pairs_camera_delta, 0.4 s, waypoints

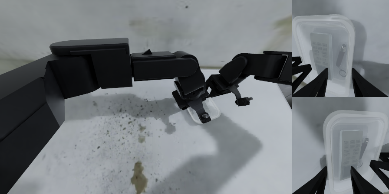R 255 -7 529, -31 58 76, -88 11 -45, 41. L 173 22 509, 31 38 87, -89 44 13, 41. Base. Camera 500, 1 -50 -86

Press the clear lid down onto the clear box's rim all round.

R: position x=+1 y=+0 z=+0 grip=-11 | L: rotation rx=-0.1 ry=+0.2 rz=-0.2 grip=-11 | base forward=+0 left=+0 turn_left=+0.0
